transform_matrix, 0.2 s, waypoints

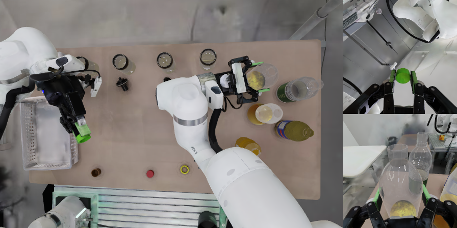R 575 -405 145, 20 -95 -23, -98 -21 0, 76. L 405 91 343, -82 -56 12, 50 -59 64, 31. Camera 449 -206 852, 1 14 -99, 0 -99 -14
right matrix: 0.046 -0.978 0.202 0.575 -0.224 -0.207 -0.952 -0.405 0.974 -0.002 -0.229 0.145; gripper: 0.076
left matrix: 0.283 0.500 -0.819 0.405 -0.583 -0.588 -0.561 0.091 -0.762 0.635 0.125 0.343; gripper: 0.031

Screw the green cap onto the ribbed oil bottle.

right matrix: 0.047 -0.977 0.208 0.568 -0.223 -0.214 -0.951 -0.378 0.974 -0.002 -0.228 0.169; gripper: 0.036
left matrix: 0.368 0.458 -0.809 0.405 -0.494 -0.641 -0.587 0.070 -0.788 0.616 -0.009 0.337; gripper: 0.000
